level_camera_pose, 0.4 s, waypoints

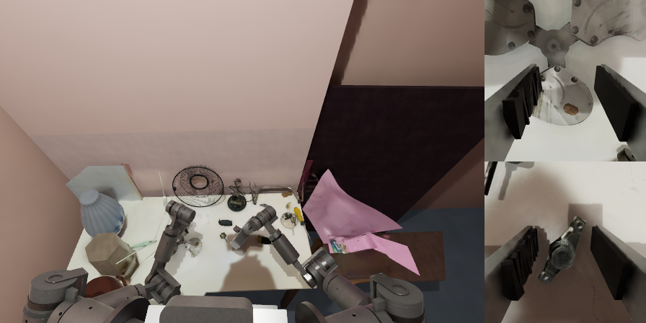R -29 1277 544, -28 94 20, 60 1 80, 41. L -314 1223 533, 0 100 0, 43 0 90, 40. Camera 1299, 0 76 65, 100 1 0
R493819386472594520560501580041 L422806383500600500543500590040

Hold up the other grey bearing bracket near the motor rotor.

R493807391467593519551500586040
